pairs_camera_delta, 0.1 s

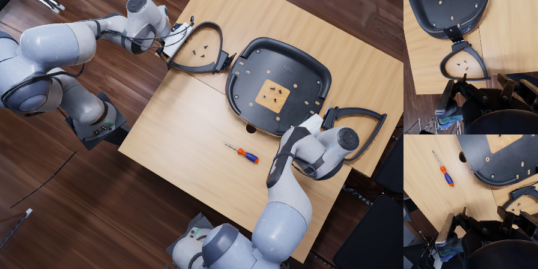R 413 62 1139, -1 14 99, 81 -58 9, 88. L -100 -364 1214, 31 15 94, -61 79 8, 88. Camera 1347, 0 -15 -99

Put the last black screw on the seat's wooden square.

R: position x=+1 y=+1 z=+0 rotation rx=-0.5 ry=+0.3 rz=-0.1 grip=-1 | L: position x=+0 y=+0 z=+0 grip=-1
